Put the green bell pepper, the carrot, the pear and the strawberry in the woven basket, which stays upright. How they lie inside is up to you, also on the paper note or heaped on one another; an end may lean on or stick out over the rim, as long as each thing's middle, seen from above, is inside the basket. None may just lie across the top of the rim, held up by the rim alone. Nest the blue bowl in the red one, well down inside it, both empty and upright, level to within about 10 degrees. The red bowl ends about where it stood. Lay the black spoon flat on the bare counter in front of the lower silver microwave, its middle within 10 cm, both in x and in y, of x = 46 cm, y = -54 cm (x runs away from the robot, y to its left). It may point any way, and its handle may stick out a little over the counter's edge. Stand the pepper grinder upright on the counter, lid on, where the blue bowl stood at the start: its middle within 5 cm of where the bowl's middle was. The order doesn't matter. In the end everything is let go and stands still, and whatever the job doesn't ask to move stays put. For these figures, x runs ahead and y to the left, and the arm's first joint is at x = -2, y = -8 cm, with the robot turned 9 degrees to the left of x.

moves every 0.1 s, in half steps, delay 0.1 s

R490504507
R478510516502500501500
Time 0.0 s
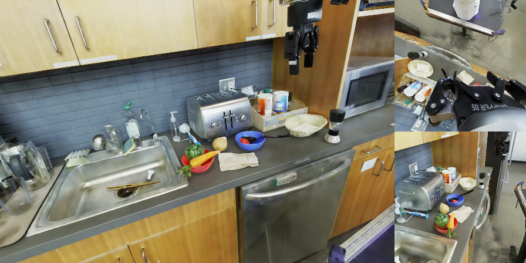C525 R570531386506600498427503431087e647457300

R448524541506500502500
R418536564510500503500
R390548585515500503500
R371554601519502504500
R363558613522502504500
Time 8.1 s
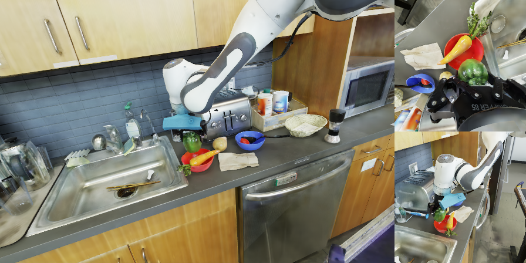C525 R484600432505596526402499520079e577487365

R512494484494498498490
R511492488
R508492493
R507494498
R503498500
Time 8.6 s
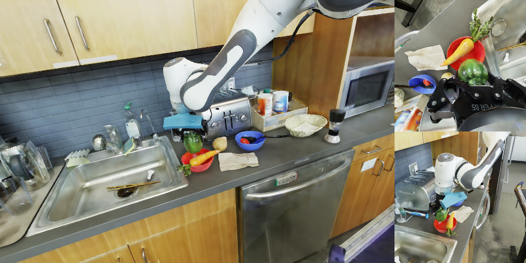C525 R485599430506597524402501520079e578486364

hold
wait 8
R512496507
R529490514
R573476529
R612462543
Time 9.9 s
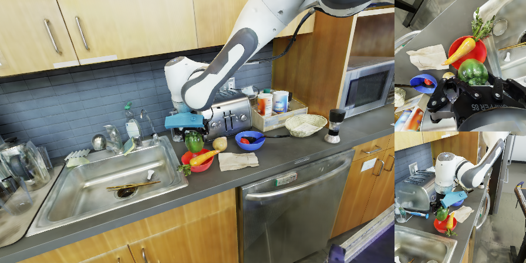C525 R488599431506597523402502520079e580484365

R651446551
R675436552
R690434545
R696436537
R697442528
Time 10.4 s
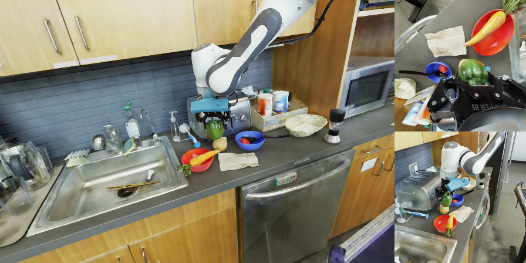C525 R514591443507597523402502521079e593473364

R697448523
R695454522502506504490
R695458522502510504490
R693462525502516504490
R690464525502520504490
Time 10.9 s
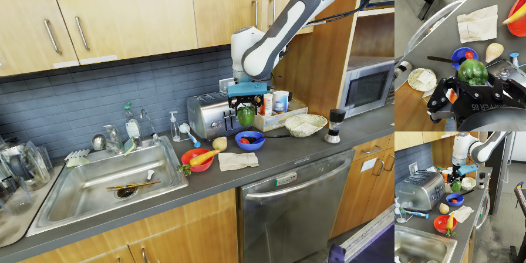C525 R550583451508597522403503525079e610461357

R687470529502524504490
R684476533502526504490
R682484539504526505490
R681490544504528505490
R678500551505528504490
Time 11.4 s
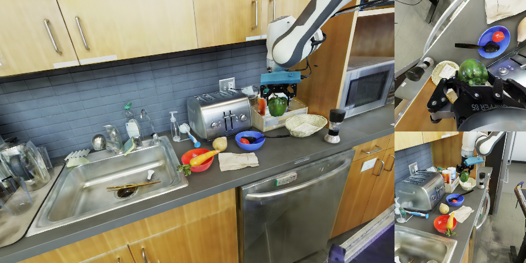C525 R586579458512597520409503541079e621457352

R675508559503528502490
R668522569504528501490
R661536581504526501490
R645564599504524501490
R632586617504522501490
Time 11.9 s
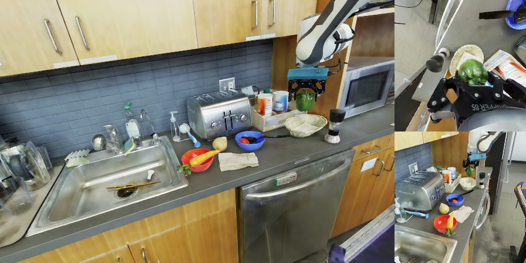C525 R620581467514597518418502558079e626458356

R594608611504518498490
R563622601504512498490
R529618576504506498490
R510608554
R503582540
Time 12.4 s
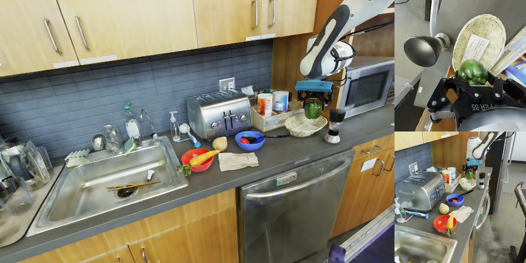C525 R636599479516597516425501566079e626467373

R502560531
R503534527504500498514
R504516525504502498508
R504504525506502499508
R502500524
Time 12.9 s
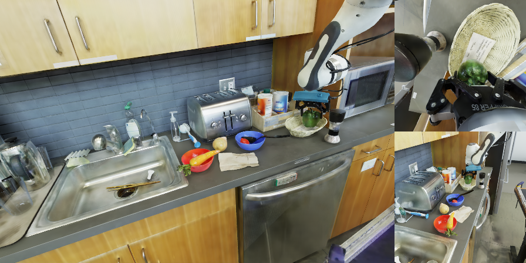C525 R636609481516597516424502565086e625473380

R503500522
R503502520
R504504515
R502506511
R501504506
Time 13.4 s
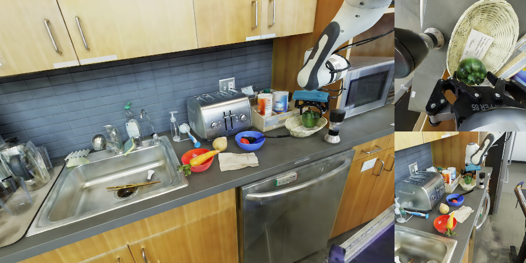C525 R636608483516597518424500565087e625474380

R499502504
hold
hold
hold
hold
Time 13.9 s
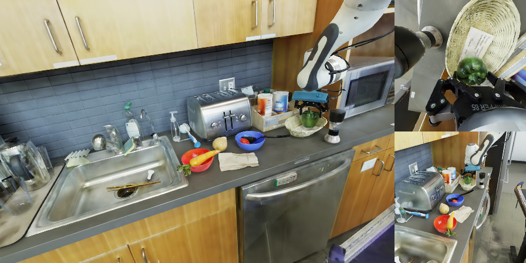C525 R636609484516597518425500566087e624474381

hold
R501500496
R501500496
R501500496
R501500496
R498482493
R495464489
R484416478
R476372465
R447350437
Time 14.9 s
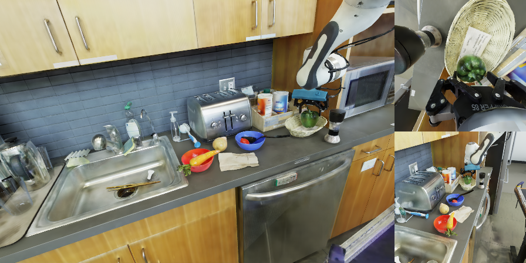C525 R635605485516597519425499566087e624472378

R425346410
R389376384
R364410371
R346450372
R336478379
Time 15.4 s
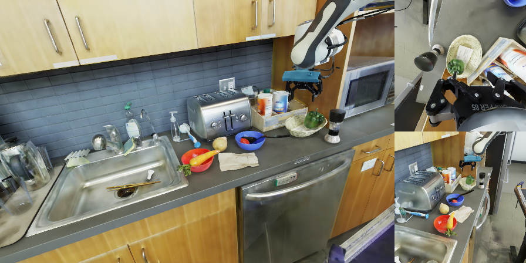C525 R616582474515597519425499566087e623461361

R333498392497498498493
R335508404498500496493
R337516415495502496489
R335520424494506498494
R335526434491510498488
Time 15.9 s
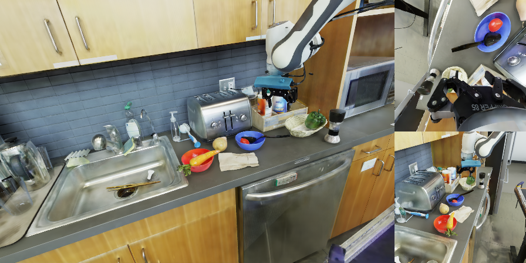C525 R581583455514597518425499566076e617458354

R331532443487514501493
R324538450483518503489
R318542453480520503495
R316544454479522505492
R314544453476524505500
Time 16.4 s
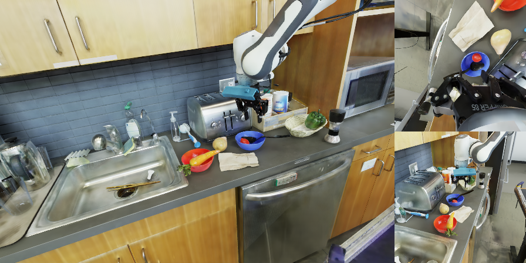C525 R549588442512599510431502573060e606463357

R315542448476524505500
R314540445478524503500
R316536439479522502500
R317532432479522502500
R336524436482518501500
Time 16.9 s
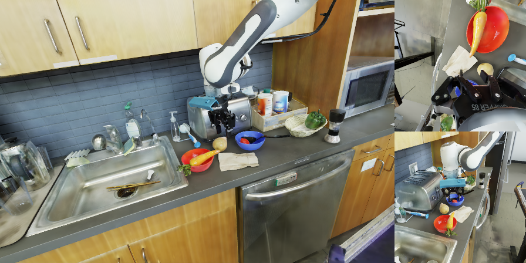C525 R515595429509600496442508581057e591474363

R357518442484514501500
R397512461490510500500
R426506476493506500500
R459500492494504498500
R478496499494502498500
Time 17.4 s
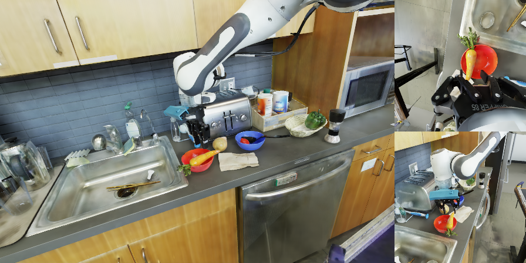C525 R493599419508599491447512584057e580484364

R489494502494502501500
R494494501
R497494500
R498496499
R498496499
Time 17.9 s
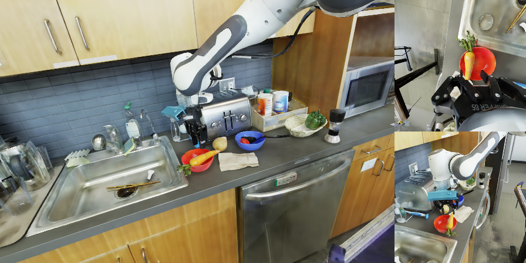C525 R491599419508599490447513584057e579485365

hold
hold
hold
hold
hold
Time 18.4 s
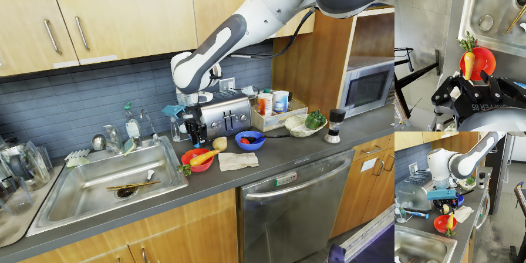C525 R491599419508599488448514584057e579486366

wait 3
R500512500
R500524500
R500548497500500500500
R500566497
R498576496
R498578496
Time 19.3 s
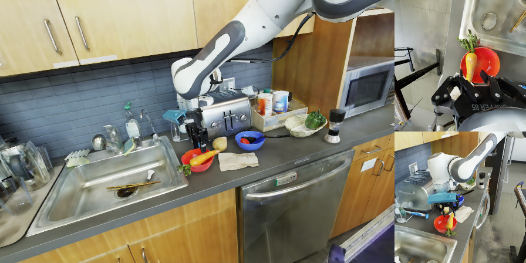C525 R492604418509599487448516584057e578488367

R498566496
R498552496
R498528499
R497510500
R497498500503500502460
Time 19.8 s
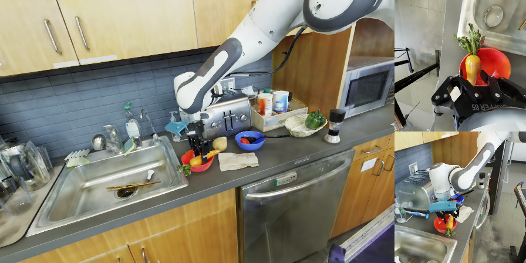C525 R492615417509599486449517584057e575493368

R497496500505500504460
R497496500505500504460
R497498500505500504460
R497484500503500502466
R499470502503500502471
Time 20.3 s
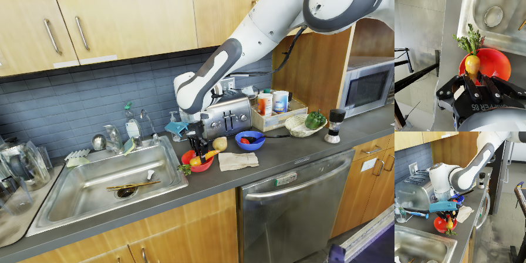C525 R492615417509599486449516584030e575493368

R500444500504500501471
R503420500504500501471
R505422496
R509430494
R513456492
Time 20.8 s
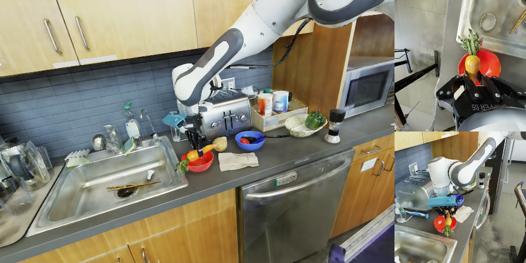C525 R490606418507599488448514584030e577490367

R516478492
R516492492
R516496492
R516496492
R515494493
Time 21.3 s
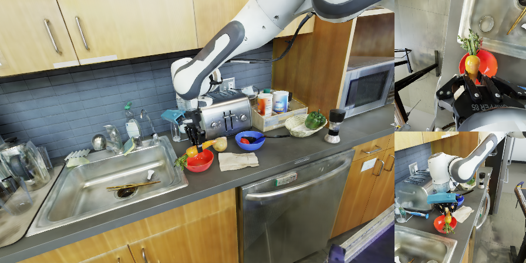C525 R490603418507599488448514584030e578488366

R514494495
R511492495
R507492498
R504494498
hold
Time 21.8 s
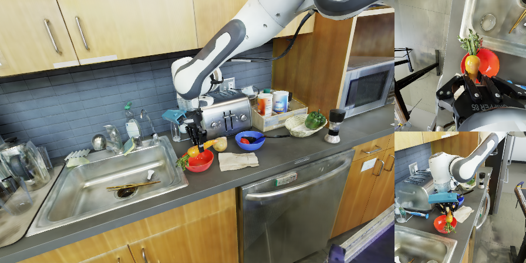C525 R492602417508599488448514584030e578487365

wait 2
R499504502
R499504502
R498502503
R496502502
R496502502
R496502502
R496502502
R514498505
R533494509
R581484522
R625474530
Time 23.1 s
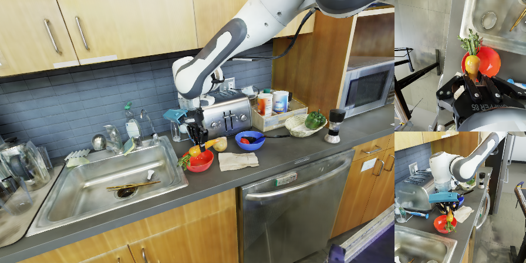C525 R494602418509599488449515585030e580485365

R664464546
R689460554499496504490
R697462560499494504490
R697466560500494507490
R690474563501494506490
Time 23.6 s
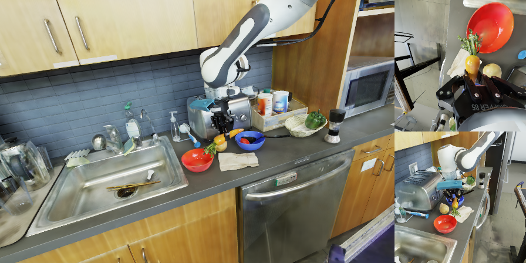C525 R523598430510599487452516586030e592474365

R683480565501492506490
R678486569501498506490
R676490572501504506490
R673494575502512507490
R672498577502518507490
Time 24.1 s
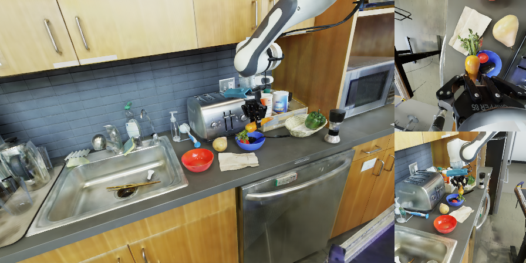C525 R559595445509599486455516588030e605468366

R670502576504522505490
R672504574502526504490
R671510568502528504490
R671516568502528504490
R665530559502524504490
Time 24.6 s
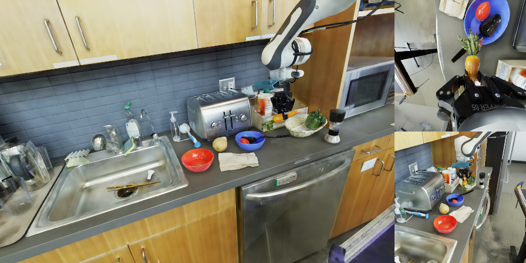C525 R593595459505599485474516595030e614467369

R660542553503520502490
R620558539502512501490
R587568527502506501490
R542580521
R513590519
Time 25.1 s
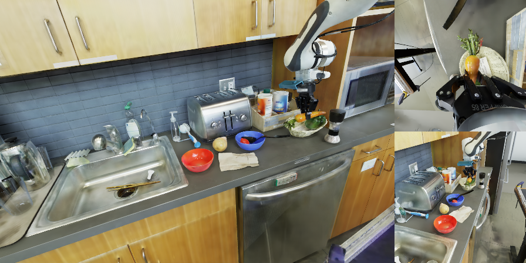C525 R620602464503599485489516598030e620470375

R498582516502494501490
R495572516503492502490
R494548518503492502514
R494528518503492502514
R494512518503492502514
